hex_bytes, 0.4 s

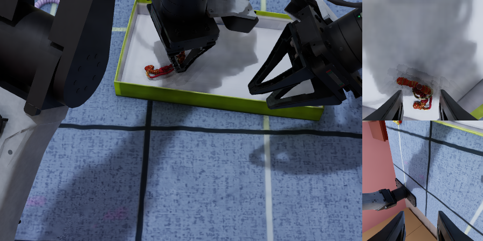R 100 553 380, -78 61 -17, 62 79 -1, 35. L -3 663 518, -9 100 -4, 33 -1 -94, 39. Camera 695, 0 85 52, 100 0 0

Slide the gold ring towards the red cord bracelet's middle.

800800800800800800A3C8008017FA7F87FB800973
